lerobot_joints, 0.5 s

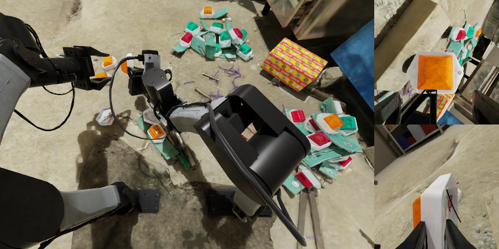R joints 42 113 56 52 0 31, 407 182 178, 74 67 -8, 54 -66 -52, 18. L joints 27 89 73 -41 44 -63, 387 246 211, 66 -45 -60, 66 -3 75, 63. Camera 62 -2 563, 37 0 -93, 1 -100 1
{"right_j1.pos": 42.5, "right_j2.pos": 112.5, "right_j3.pos": 56.2, "right_j4.pos": 51.5, "right_j5.pos": 0.3, "right_j6.pos": 31.1, "right_grip.pos": 19, "left_j1.pos": 26.6, "left_j2.pos": 89.2, "left_j3.pos": 72.8, "left_j4.pos": -40.8, "left_j5.pos": 44.5, "left_j6.pos": -63.4, "left_grip.pos": 64}

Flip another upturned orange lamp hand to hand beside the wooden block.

{"right_j1.pos": 42.5, "right_j2.pos": 112.0, "right_j3.pos": 55.9, "right_j4.pos": 51.5, "right_j5.pos": 0.5, "right_j6.pos": 31.3, "right_grip.pos": 0, "left_j1.pos": 20.6, "left_j2.pos": 89.6, "left_j3.pos": 68.1, "left_j4.pos": -27.6, "left_j5.pos": 38.7, "left_j6.pos": -69.7, "left_grip.pos": 65}
